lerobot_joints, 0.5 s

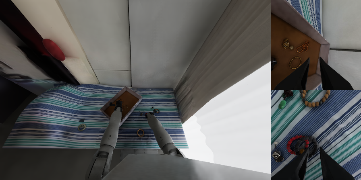R joints -4 2 13 56 -57 -19 -49, 472 -138 27, 20 -18 -96, -67 -74 0, 31. L joints 1 5 -5 -69 81 -7 -18, 624 258 169, 80 15 -58, 60 -23 76, 29. Torso joints -194. Base. Camera 159 58 1052, 59 0 -81, 0 -100 0
{"right_j1.pos": -3.6, "right_j2.pos": 1.9, "right_j3.pos": 13.3, "right_j4.pos": 56.0, "right_j5.pos": -56.7, "right_j6.pos": -19.1, "right_j7.pos": -49.3, "right_grip.pos": 35, "left_j1.pos": 1.5, "left_j2.pos": 5.1, "left_j3.pos": -5.4, "left_j4.pos": -68.6, "left_j5.pos": 81.2, "left_j6.pos": -7.3, "left_j7.pos": -18.0, "left_grip.pos": 33, "t1.pos": -194.4, "forward.pos": 0.0, "left.pos": 0.0, "turn_left.pos": 0.0}

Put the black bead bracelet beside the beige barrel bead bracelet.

{"right_j1.pos": -4.9, "right_j2.pos": 1.9, "right_j3.pos": 13.5, "right_j4.pos": 52.6, "right_j5.pos": -56.4, "right_j6.pos": -17.8, "right_j7.pos": -47.5, "right_grip.pos": 35, "left_j1.pos": 1.5, "left_j2.pos": 5.1, "left_j3.pos": -5.4, "left_j4.pos": -68.6, "left_j5.pos": 81.2, "left_j6.pos": -7.3, "left_j7.pos": -18.0, "left_grip.pos": 34, "t1.pos": -194.4, "forward.pos": 0.0, "left.pos": 0.0, "turn_left.pos": 0.0}
